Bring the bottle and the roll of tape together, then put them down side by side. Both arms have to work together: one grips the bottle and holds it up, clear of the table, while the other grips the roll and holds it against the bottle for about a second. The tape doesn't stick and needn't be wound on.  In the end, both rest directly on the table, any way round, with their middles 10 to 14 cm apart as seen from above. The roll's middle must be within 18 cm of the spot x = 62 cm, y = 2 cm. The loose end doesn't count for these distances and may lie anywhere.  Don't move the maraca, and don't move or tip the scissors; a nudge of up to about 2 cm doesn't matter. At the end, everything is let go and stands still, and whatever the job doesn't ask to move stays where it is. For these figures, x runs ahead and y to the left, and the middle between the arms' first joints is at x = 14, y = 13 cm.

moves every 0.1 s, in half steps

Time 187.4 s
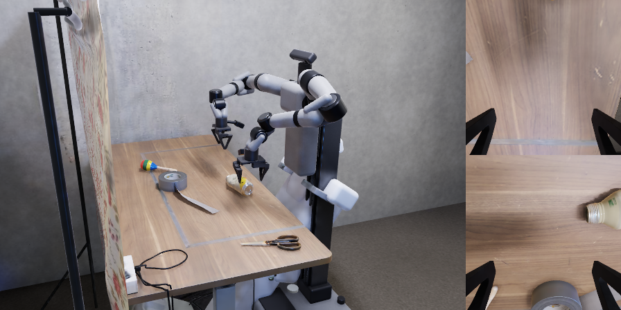C521 R487669728502600500531499405089e521606804 L517679644498600500595501530089e585593608

L494502500e496502501
L480506503501506503500e487510500
L456512504501510504500e472518501
L432516506500514506500e457526502
L416520517502520507500e440534506
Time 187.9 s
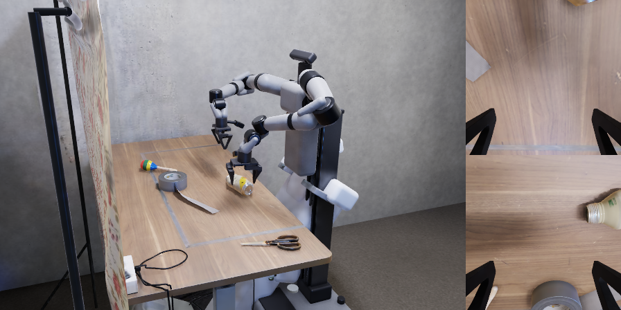C521 R487669728502600500531499405089e521606804 L507682644495600500597505523089e579596609

L397520527503524510500e430540511
L386520534502526507500e421544519
L378518544502528507500e413546529
L374516557501530509500e408546537
L376512568502530507500e406544549
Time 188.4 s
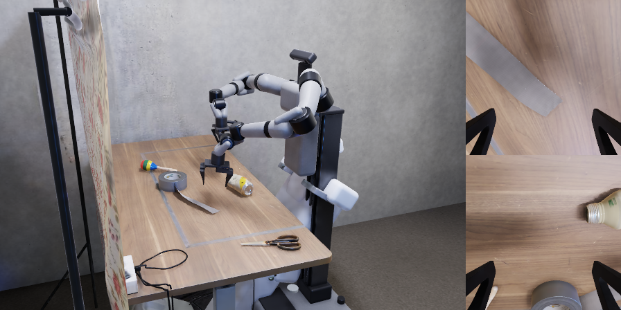C521 R487669728502600500531499405089e521606804 L477686652487599501599513502089e559606615

L380508580501530504500e406542560
L387504589501530504500e409538570
L399502598499532502500e415532578
L414502599498530499500e422524583
L430502602499528496500e429518587
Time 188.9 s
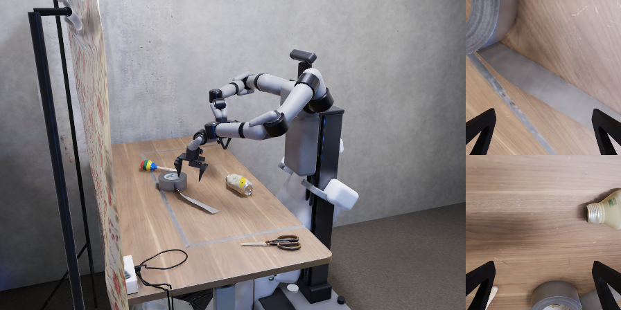C521 R487669728502600500531499405089e521606804 L450686671485599502596515478089e538613633

L445500601500526494500e439512587
L459498596500524494500e450508582
L475502589500522494500e460504575
L485504578498520493500e470502568
L492504563498516493500e475500557
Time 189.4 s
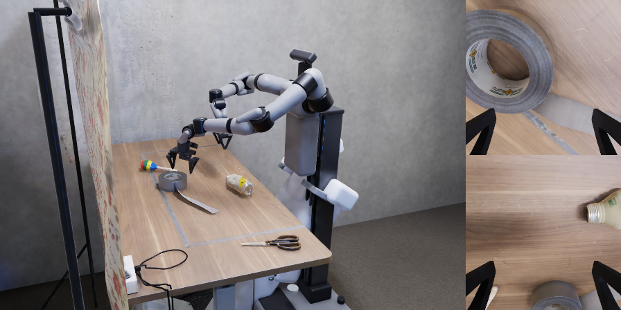C521 R487669728502600500531499405089e521606804 L441686691490599503591510461089e527614651

L498502548500512494500e485500541
L503502529499508496500e491500524
L502504511e497502509
L504506499
L505506498
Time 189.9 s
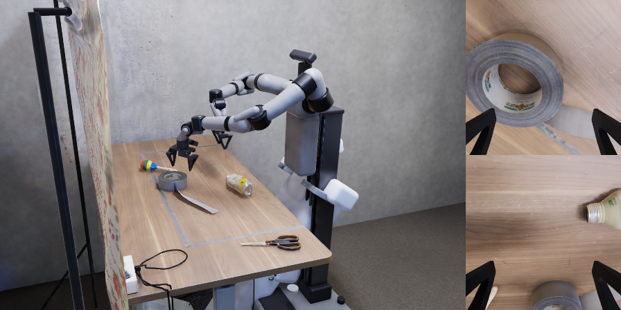C521 R487669728502600500531499405089e521606804 L440686697492600503590508457089e525614656

L505506498
L505506498
L504506499
L503504499
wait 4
R501500498e500500500
R501500490496504499500e498504499
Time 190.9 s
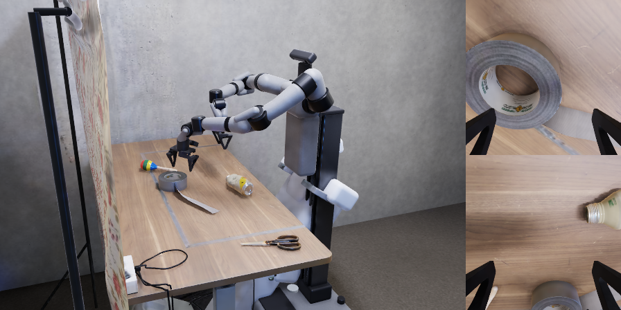C521 R486669728502600500531499405089e521606804 L441686697493600503590508456089e525614656

R503500480493510495500e497508497
R501500468489514494500e494510494
R503498455486516491500e493514491
R501496445484520490500e489518488
R499492438483524490500e488520487
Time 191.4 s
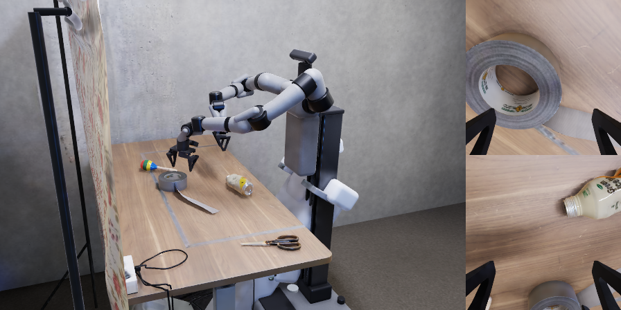C521 R487670719508599491516490402089e520609802 L441686697493600503590508456089e525614656

R501492430481528487500e486522485
R503492427479530486500e485522482
R503490420480530484500e482522479
R504490418481530483500e480524474
R503490414483532483500e477524470
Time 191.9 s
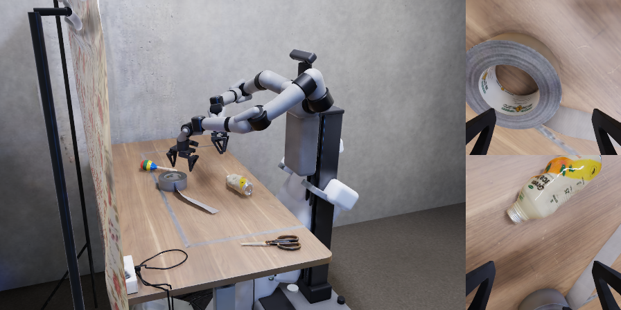C521 R488669701516595473486475404089e516614797 L441686697493600503590508456089e525614656

R505490415485532482500e478522467
R509492414486532480500e475520463
R511494417490532481500e475518462
R516498421493532483500e475518457
R519500424495530483500e474516455
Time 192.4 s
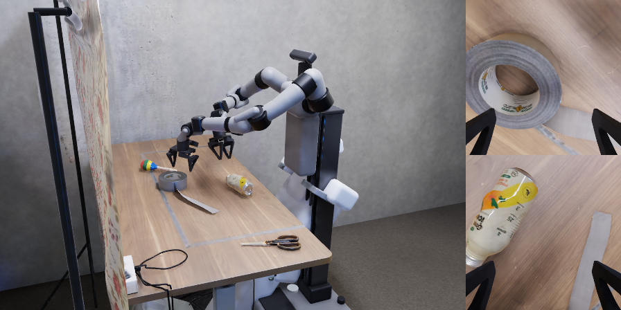C521 R491670682522589461455474415089e510619788 L441686697493600503590508456089e525614656

R523506430500528483500e474512453
R527510437503528484500e473508450
R530512445507526487500e476506449
R534516453512524491500e476502447
R535522462515522495500e477500445
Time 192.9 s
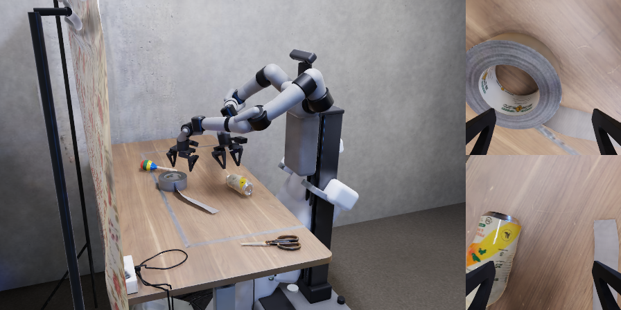C521 R499675670523590463433487427089e505621776 L441686697493600503590508456089e525614656

R538522471516520497500e481498446
R535522480517520500500e483494447
R533524491520518503500e485492448
R530524498521514507500e487490448
R528522504520512509500e488490451
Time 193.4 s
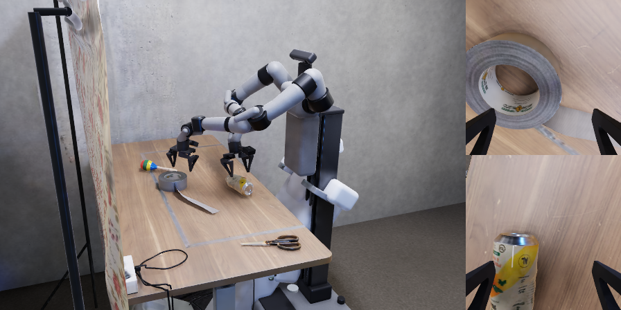C521 R508682669517596476421499438089e501620764 L441686697493600503590508456089e525614656

R524520511520512509500e491490454
R520518516521510512500e492488457
R514514520521508514500e493488459
R510510519516508514500e496488464
R504508518514506514500e496490469
